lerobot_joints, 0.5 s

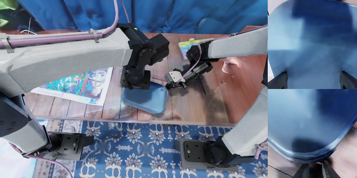R joints 6 121 66 -51 -41 -113, 275 -171 14, -28 63 -73, 92 40 -2, 14. L joints -53 119 97 -67 0 -48, 240 -8 99, 1 0 -100, -9 -100 -1, 57. Camera 59 -21 529, 36 4 -93, 5 -100 -2
{"right_j1.pos": 6.2, "right_j2.pos": 121.5, "right_j3.pos": 66.0, "right_j4.pos": -51.1, "right_j5.pos": -40.8, "right_j6.pos": -113.2, "right_grip.pos": 15, "left_j1.pos": -53.2, "left_j2.pos": 119.2, "left_j3.pos": 96.8, "left_j4.pos": -67.4, "left_j5.pos": -0.5, "left_j6.pos": -47.9, "left_grip.pos": 64}

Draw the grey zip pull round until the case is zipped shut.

{"right_j1.pos": 12.5, "right_j2.pos": 127.1, "right_j3.pos": 78.9, "right_j4.pos": -61.9, "right_j5.pos": -31.9, "right_j6.pos": -115.8, "right_grip.pos": 14, "left_j1.pos": -53.0, "left_j2.pos": 120.7, "left_j3.pos": 94.6, "left_j4.pos": -64.6, "left_j5.pos": 0.1, "left_j6.pos": -47.2, "left_grip.pos": 64}
